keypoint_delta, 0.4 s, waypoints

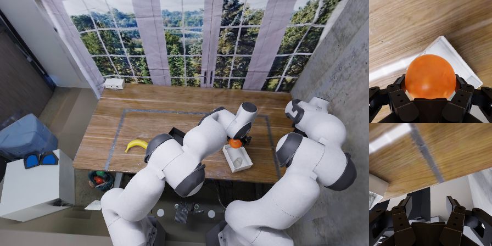R 589 1002 468, -26 84 -48, 88 -1 -48, 56. L 307 1017 541, 3 100 -2, 90 -4 -43, 71. Camera 1156, 1 83 55, 100 -1 0

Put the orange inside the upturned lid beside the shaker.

R500500500496500502504500497 L517494490456503522527496485
